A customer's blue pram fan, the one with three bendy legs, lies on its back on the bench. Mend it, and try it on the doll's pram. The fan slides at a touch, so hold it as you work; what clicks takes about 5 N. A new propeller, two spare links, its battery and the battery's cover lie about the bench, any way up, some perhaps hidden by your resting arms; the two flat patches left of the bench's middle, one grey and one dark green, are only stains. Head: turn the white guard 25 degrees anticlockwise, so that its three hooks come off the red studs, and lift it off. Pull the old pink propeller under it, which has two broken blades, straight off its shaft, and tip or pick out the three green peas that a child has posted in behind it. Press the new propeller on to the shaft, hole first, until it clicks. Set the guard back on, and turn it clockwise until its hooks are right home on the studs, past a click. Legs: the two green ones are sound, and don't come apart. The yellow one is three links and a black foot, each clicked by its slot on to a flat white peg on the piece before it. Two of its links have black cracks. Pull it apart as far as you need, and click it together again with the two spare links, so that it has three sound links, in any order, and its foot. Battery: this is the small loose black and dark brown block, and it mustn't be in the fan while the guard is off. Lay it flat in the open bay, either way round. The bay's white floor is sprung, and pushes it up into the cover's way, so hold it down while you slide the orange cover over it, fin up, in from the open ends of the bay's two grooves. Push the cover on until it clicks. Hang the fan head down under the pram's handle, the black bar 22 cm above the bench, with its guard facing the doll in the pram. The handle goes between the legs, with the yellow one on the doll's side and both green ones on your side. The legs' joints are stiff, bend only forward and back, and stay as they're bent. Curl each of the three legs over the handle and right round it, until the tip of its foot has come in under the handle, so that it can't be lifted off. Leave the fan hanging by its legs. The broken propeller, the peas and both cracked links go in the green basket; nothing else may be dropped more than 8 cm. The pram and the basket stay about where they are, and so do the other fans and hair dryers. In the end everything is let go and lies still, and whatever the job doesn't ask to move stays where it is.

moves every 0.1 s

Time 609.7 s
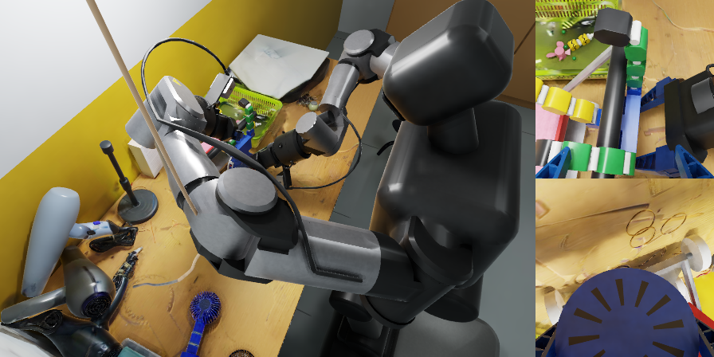C554 R478697407427566518447463424084e564628445 L474651399531573561589500454068e488597303

L492511505500502500500
L496508503
L498508502500501499500
L498509502
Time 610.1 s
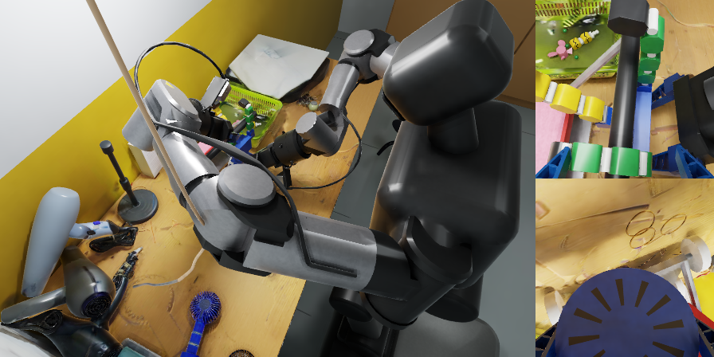C554 R478697407427566518447463424084e564628445 L471654401532572561588500453068e488600307

L498510502500502500500
L498510502
L499507501
L500507500500501501500
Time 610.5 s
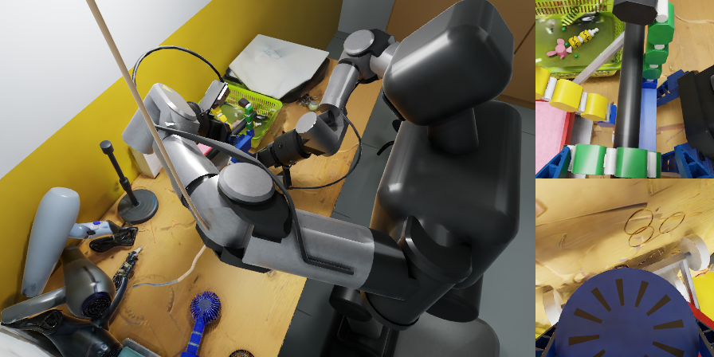C554 R478697407427566518448463424084e564628445 L470656401533572561587501451068e487602309

L500508500501501502500
L499508500501501503500
L499508499501501503500
L500508499501501502500
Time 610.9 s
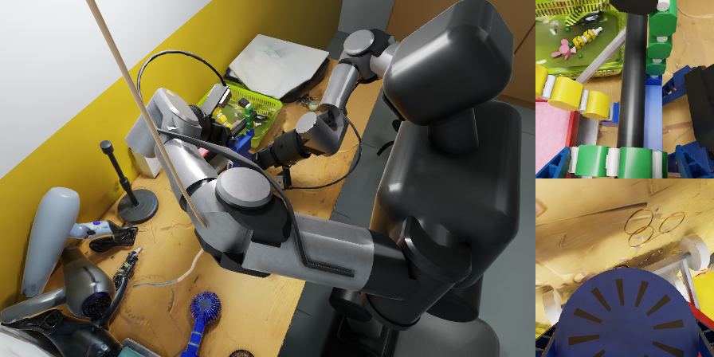C554 R478697407427566518448463424084e564628445 L470658402531572562587505451068e487603307

L500507499501501502500
L500506499
L501505499500500500495
L502505499500500500495
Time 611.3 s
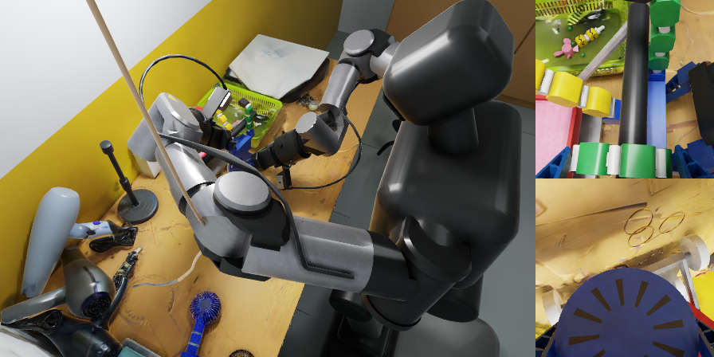C554 R478697407427566518448463423084e564628445 L469660402530571563587508451066e487604306

L503505499499501500495
L503506499
L503507499
L503508499
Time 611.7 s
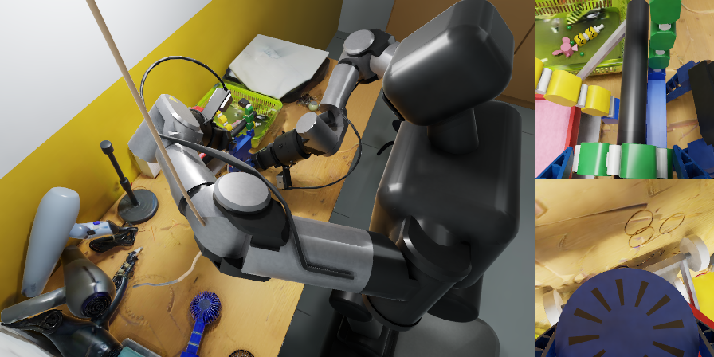C554 R478697407427566518448463424084e564628445 L470661402530572563587507450064e486604306

L503508499
L502506499500501500495
L501504498500501500495
L501503499498500498490
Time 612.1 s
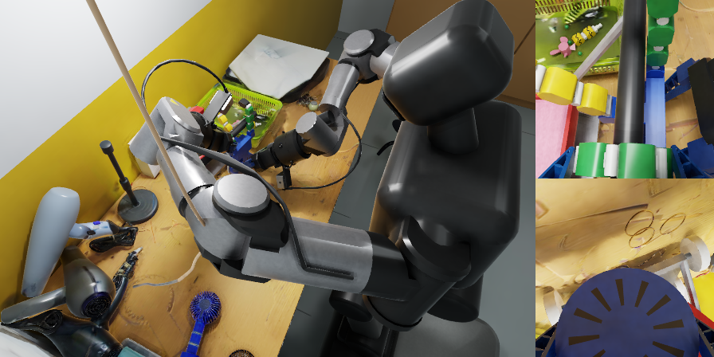C554 R478697407427566518447463423084e564628445 L470662401531572563586507450061e486605307

L501503499497500496495
L500502500495497493490
L499502500493494491490
L499502500492490490490
